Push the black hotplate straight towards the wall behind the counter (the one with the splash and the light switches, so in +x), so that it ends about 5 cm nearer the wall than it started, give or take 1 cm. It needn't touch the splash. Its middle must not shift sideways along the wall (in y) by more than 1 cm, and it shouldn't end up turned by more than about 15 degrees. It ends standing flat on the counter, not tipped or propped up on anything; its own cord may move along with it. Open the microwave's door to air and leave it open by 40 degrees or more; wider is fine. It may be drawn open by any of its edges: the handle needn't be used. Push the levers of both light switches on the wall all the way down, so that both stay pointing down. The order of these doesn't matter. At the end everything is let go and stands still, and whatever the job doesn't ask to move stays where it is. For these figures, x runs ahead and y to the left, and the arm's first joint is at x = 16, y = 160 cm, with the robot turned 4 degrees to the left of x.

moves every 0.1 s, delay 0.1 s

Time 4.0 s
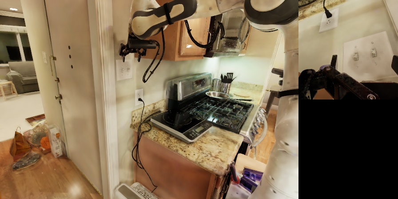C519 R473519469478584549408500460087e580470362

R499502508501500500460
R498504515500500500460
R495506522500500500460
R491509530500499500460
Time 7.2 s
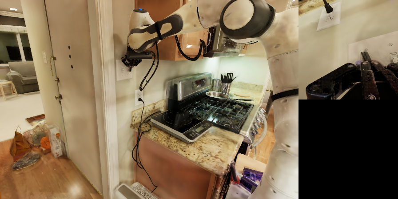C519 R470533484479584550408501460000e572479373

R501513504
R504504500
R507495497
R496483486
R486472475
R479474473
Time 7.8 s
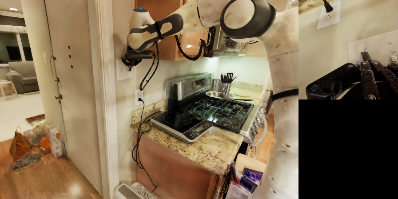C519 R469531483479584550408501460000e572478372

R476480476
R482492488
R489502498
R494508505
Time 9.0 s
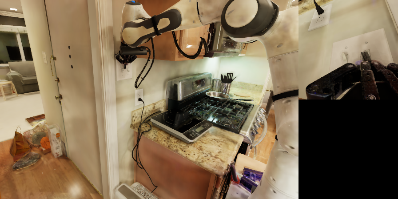C519 R463528476480584550408501460000e570478370

R496511505
R497511504
R498512503
R499513503
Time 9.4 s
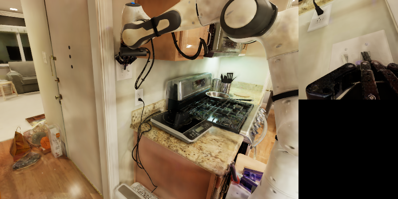C519 R463529476480584550408501460000e570479370

R499514502
R500516502
R500516503
R500516503
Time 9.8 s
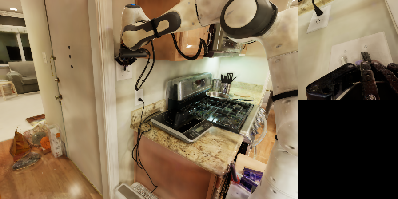C519 R462531476480584550408501460000e570479370

R500515503
R500514503
R500514503
R500513503
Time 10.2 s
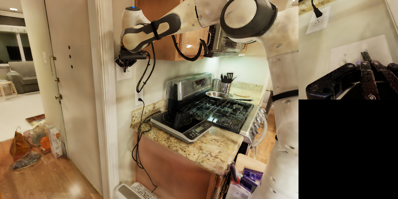C519 R462532476479584550408501460000e570478370

R500513503
R504505499
R509496496
R517480491
R526464485
R535458482500499501540
R541459478498499500540
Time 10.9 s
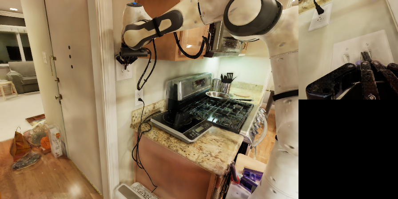C519 R466524475479583552408501461001e573476367

R536472479497498500540
R527484481497497500540
R516497486497497500540
R509505489497496501540
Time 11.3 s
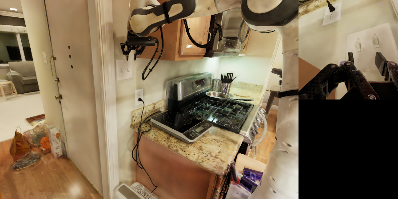C519 R474514471480582553407502463054e579471362

R505508492496496501533
R503508493497496501520
R503505494497496501506
R502504494497497501500
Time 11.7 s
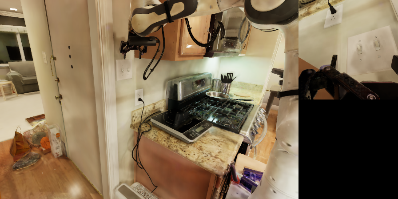C519 R475516470480583552408502462087e580470361

R502503495498497502500
R502501497
R501500498
hold
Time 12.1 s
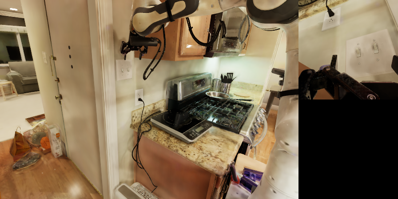C519 R475516469478584550409500460087e581470360

hold
hold
R498500501
hold
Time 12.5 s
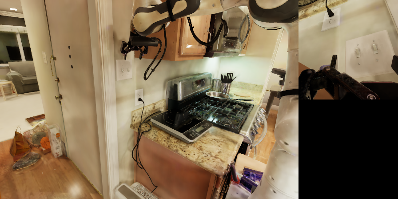C519 R475516469478584550409500459087e581469360

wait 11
R501500499e500500499
R506500493499501501500e505496493
R514500483498502502500e513491484
R525501471496504503500e524486472
R539502457495505503500e536480457
R552504444494507504500e547477444
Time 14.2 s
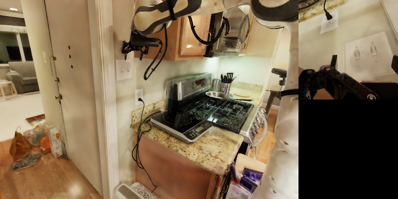C519 R477517466476585547408496461087e584468357

R563508435493509506500e557478433
R572514430493511507500e563482426
R578522428492512508500e567488422
R581529428492513509500e569496421
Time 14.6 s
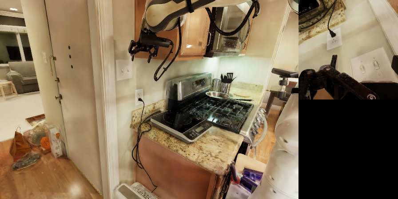C519 R492519449474587542406487469087e597463341

R579535431492513509500e567503424
R574538435492513509500e564510428
R566538440493512509500e558515436
R556534448494511508500e551517444
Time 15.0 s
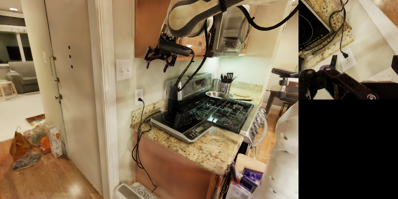C519 R512529432471588537405477481087e612463323

R545529457496509507500e542517455
R532520468497507505500e532515467
R519511479498504504500e522510479
R510504486499503503500
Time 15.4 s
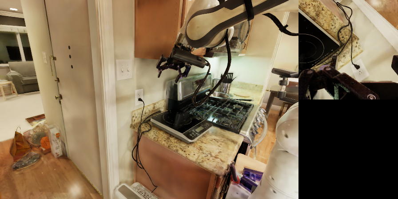C519 R522536423470588535405472489087e620466313

R504500491500502502500
R503499493
R503499493
R503500493
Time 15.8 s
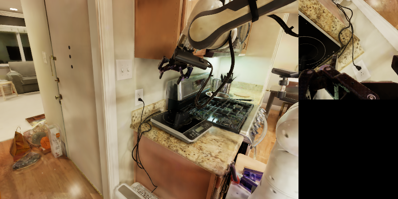C519 R523536422469588536405471489087e622467311

R502499493
R502499494
R502499496
R502499498
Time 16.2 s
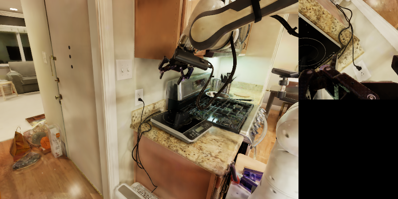C519 R523536421469588536405470490087e623467310

hold
hold
R499501502
R499501502
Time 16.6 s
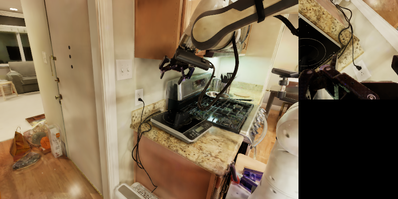C519 R523536420468588536405470490087e623468310

R499501502
R499501502
R499501502
R499501502
R499501502
R499501502
R499501502
R499501502
R499501502
R499501502
R499501502
R499500502
R499499502
R499500502499501501500e499499503
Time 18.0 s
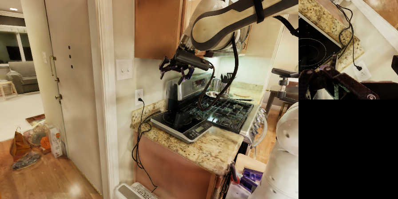C519 R523537420469588536405470490087e623467310

R499504503496503503500e498498505
R500510506492506506500e495496509
R500518508487510509500e492494514
R501525511482515513500e489492519
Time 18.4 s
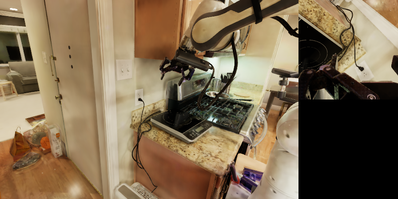C519 R524539422468589533406467496087e622467312

R503533515478520515500e486491524
R506539519476524517500e484490529
R510544523474529519500e482490532
R515548526472533519500e480491534
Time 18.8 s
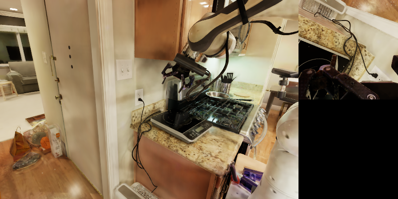C519 R526548426461589522413456521087e619464319

R521552529471537519500e479492536
R529555532471541519500e478494538
R537557534472545518500e478496539
R546560534473548516500e478498539
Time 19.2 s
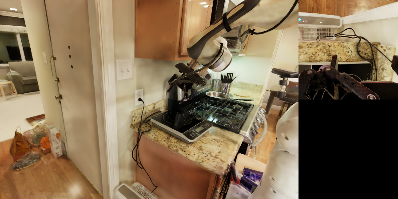C519 R533564435450586513438454563087e614462330

R554562531474550514500e479500539
R561563528475551513500e479502538
R567562523477551511500e480503537
R572561518479551509500e482505536
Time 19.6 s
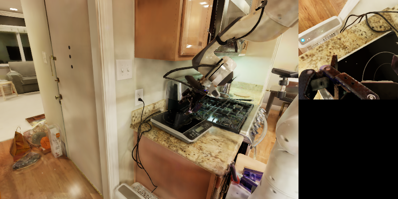C519 R550583445446582518484469594087e608462343

R574558512481550507500e483506534
R574553506483548506500e485507531
R571548500486545505500e487507528
R566541495488541504500e490507524
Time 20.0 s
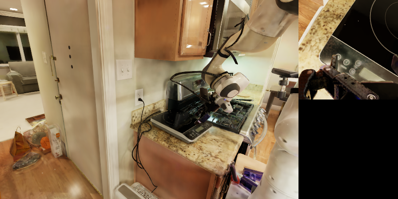C519 R573601449453584528533488593087e602464354

R559535492490536503500e492507520
R550527491492530502500e494505516
R537520491494524502500e495504511
R522512492496517502500e497502506
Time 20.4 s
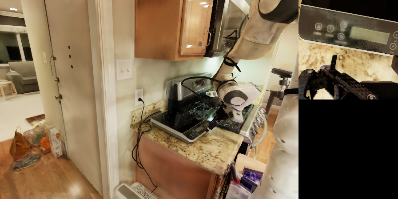C519 R593613447463586534563497577087e599466361

R508506494498511502500e499501501
R499501495500507502500
R496499496500505502500
R495498496501504502500
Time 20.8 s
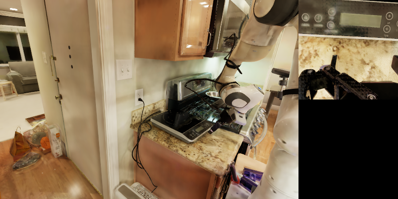C519 R598615446466587535570499571087e598467363

R494498496501503502500
R494498496501503502500
R495498496
R497498496
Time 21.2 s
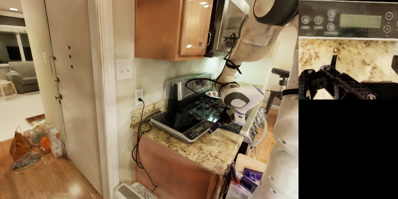C519 R597615446466587536573500569087e598467363

R499498497
R500497499
R500496500
R500496500
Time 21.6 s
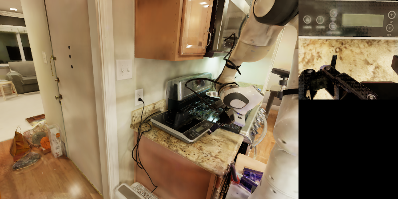C519 R596616445466587536573500569087e598467363

R500496500
R500496500
R500496500
R501497500
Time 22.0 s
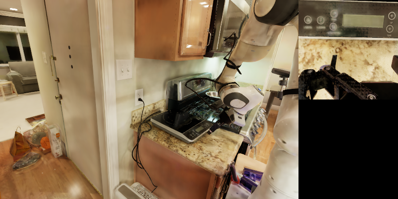C519 R596615446466587536572500569087e598467363

R501498500
hold
hold
R502501500
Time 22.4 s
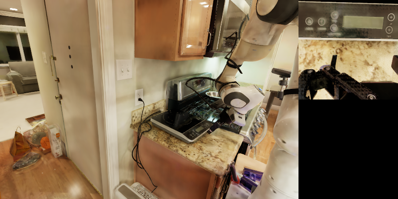C519 R596615445465586537573500569087e599466362

hold
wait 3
R500514506
R500528512
R501541518
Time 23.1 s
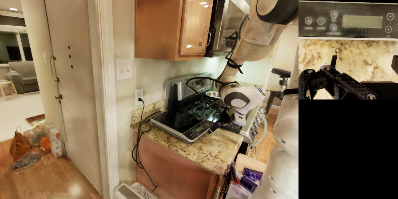C519 R596615445465586537573500569087e598467363

R503553524
R502551525497500497500
R498545524497500497500
R493535521497500497500
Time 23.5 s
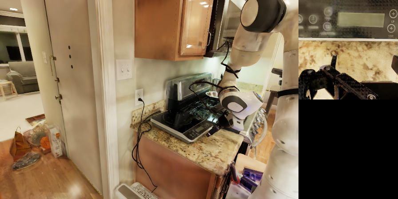C519 R596624449464586538573500569087e593472372

R490525519
R489517518
R489513517
R489512516
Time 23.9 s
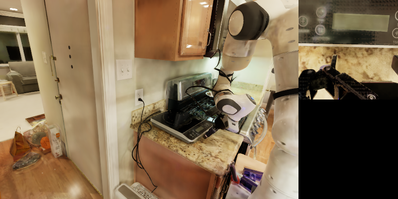C519 R594627452465586537572500569087e589475377

R489512515
R488512514
R487512514498502499500
R484509517498502499500
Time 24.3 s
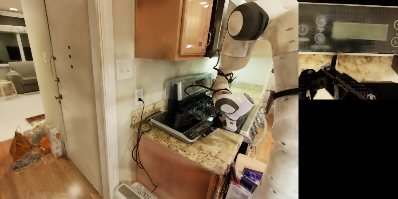C519 R592627454464586537572499570087e588475377

R481506520
R477503523
R474501526
R471500528
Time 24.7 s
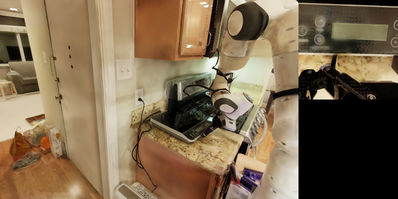C519 R592627455466586537572499569088e588475377

R467499531
R464499533
R461499536
R458499538500501503500
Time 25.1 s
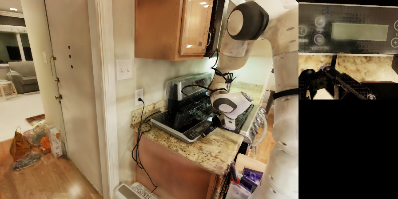C519 R592627455468588536572498569088e587475377

R455499541500501504500
R452499543500501504500
R449499546501501505500
R446499548501501505500
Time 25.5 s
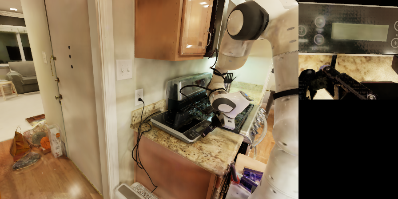C519 R592627455470589535572497569088e587475377

R446499548501501506500
R446499548502501506500
R446499548502501507500
R446499548502501507500
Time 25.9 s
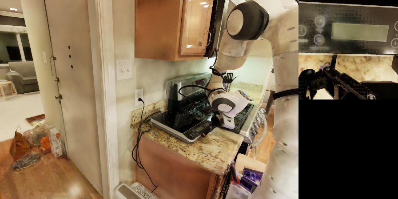C519 R592627454471589534572497569088e587475377

R446499548502501507500
R446499548502501507500
R446499548502501507500
R446499548502501507500
R446499548502501507500
R446499548502501507500
R446499548502501507500
R446499548502501507500
R446499548502501507500
R500500500500500500500
hold
R500499499
R498500499
R496500498
R495500498
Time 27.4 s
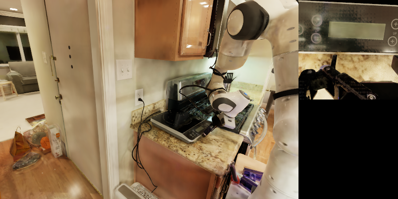C519 R593626455471589535572496569087e587475377

R495500498
R498504496501499504500
R501507493502500508500
R504511493501501507500
R506515495501501504500
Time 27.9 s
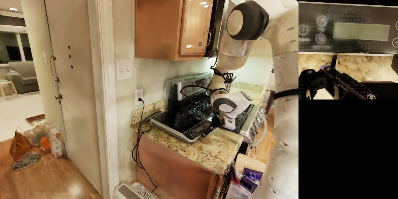C519 R592627453466587536572499570087e587475377

R505515500
R502515503
R501515505
R500515506
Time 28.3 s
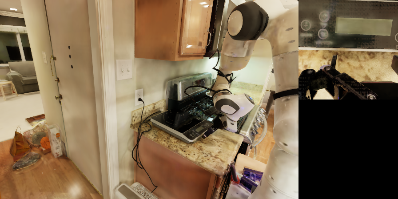C519 R592627452465586537572500570087e587475377

R498514509
R496514511
R494513513
R493513514
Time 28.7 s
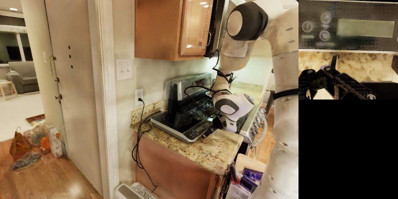C519 R591627453464586537572500570087e587475377

R493511515
R489508517
R486506520
R482503523
